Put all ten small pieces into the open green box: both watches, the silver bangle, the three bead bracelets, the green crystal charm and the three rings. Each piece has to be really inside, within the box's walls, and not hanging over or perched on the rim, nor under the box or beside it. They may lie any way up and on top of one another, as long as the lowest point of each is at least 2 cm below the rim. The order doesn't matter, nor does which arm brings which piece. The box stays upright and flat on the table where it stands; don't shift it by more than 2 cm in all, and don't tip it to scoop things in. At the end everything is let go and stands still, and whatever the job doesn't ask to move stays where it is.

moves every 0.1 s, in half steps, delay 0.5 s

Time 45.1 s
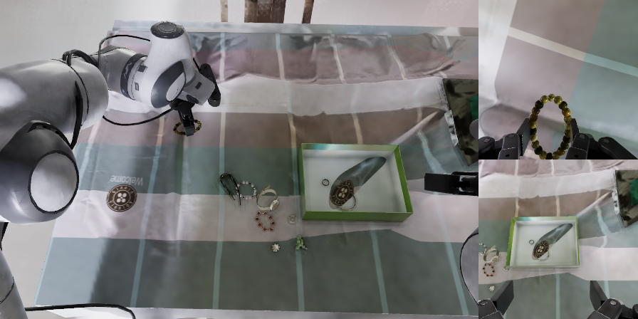C561 R592646318500589546600501497088e572599169 L466723398500600499530499405048e424603299

L578444470
L575452474
L582460478
L588464479
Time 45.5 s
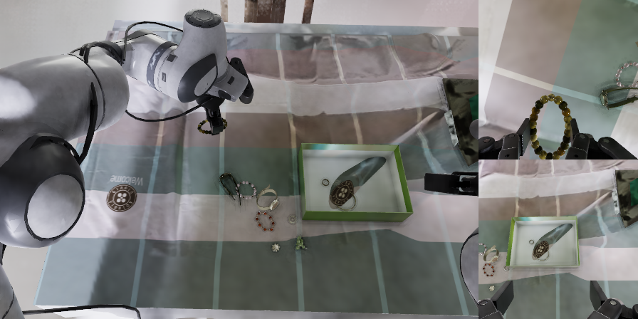C561 R592646318500589546600501497088e572599169 L485709389499600498529499404048e431597293

L592472478
L594478478
L596490479
L596498481
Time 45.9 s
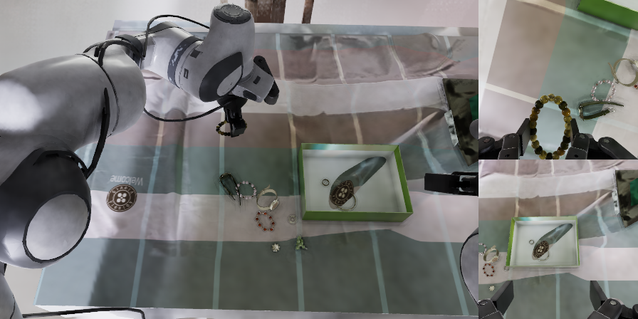C561 R592646318500589546600501497088e572599169 L497701383498600499529499404048e436594289

L597510483
L597520487
L598528491
L596534494
